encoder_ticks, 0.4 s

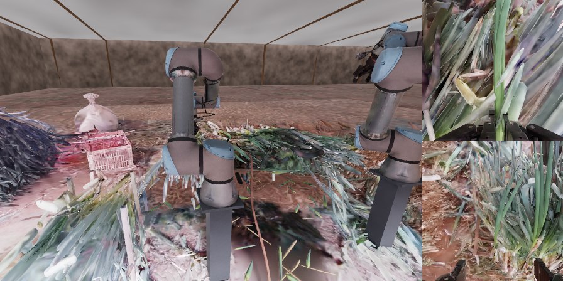R joints 46 -127 110 -95 -70 -42, 375 -501 563, 49 0 -87, -4 100 -2, 88. L joints 81 -56 90 -122 -89 -38, 666 486 175, -2 2 -100, -49 87 3, 11. Camera -711 627 628, 93 -19 -32, -20 -98 0
2567,602,3304,971,1250,1568,88,2970,1405,3078,658,1037,1616,11

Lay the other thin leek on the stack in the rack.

2567,602,3304,971,1250,1568,88,2970,1403,3076,660,1037,1617,0
